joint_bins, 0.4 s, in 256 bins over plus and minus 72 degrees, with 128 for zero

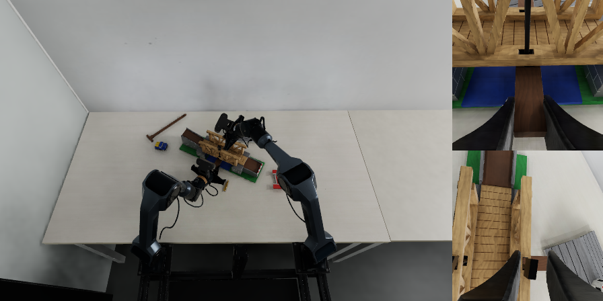R joints 31 126 -110 13 43 -44, 487 16 151, 44 41 -80, 86 -44 25, 23. L joints -33 118 -38 -6 -45 1, 385 71 36, 78 -40 -49, -47 -88 -2, 23. Camera -170 17 1070, 53 0 -85, -1 -100 -1

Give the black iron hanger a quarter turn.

128 128 128 128 128 128 59 128 128 128 128 128 128 0
